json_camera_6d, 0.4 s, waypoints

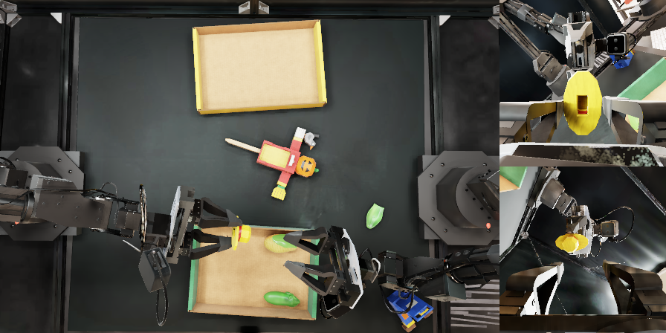R 68 142 619, -97 -22 -11, -2 52 -85, 53. L -29 111 631, 96 20 19, -27 78 57, 37. Camera 847, 0 -7 -100
{"right": {"position": [0.068, 0.142, 0.619], "rotation": [-0.249, 0.822, 0.512, -0.023, 0.524, -0.852], "gripper": 0.053}, "left": {"position": [-0.029, 0.111, 0.631], "rotation": [0.034, 0.598, -0.801, -0.268, 0.778, 0.569], "gripper": 0.037}}

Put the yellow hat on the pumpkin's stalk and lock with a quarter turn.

{"right": {"position": [0.068, 0.142, 0.619], "rotation": [-0.248, 0.822, 0.513, -0.023, 0.525, -0.851], "gripper": 0.052}, "left": {"position": [-0.017, 0.123, 0.614], "rotation": [-0.016, 0.527, -0.849, -0.244, 0.822, 0.515], "gripper": 0.026}}
